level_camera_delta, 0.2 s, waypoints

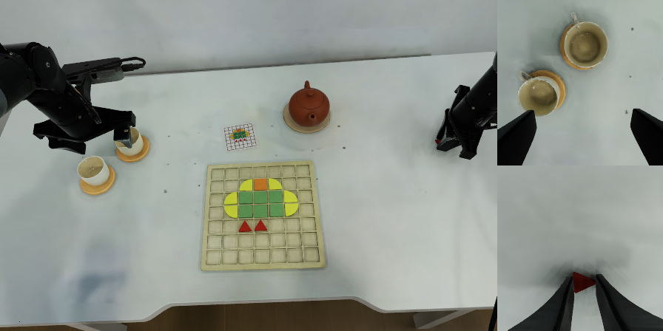R 360 615 430, -14 99 4, -24 0 -97, 20. L -301 510 383, 1 98 17, 100 -3 8, 83. Camera 630, -6 84 53, 100 7 0

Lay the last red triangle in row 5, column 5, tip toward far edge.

R499497499500499500488 L500500500500500500501
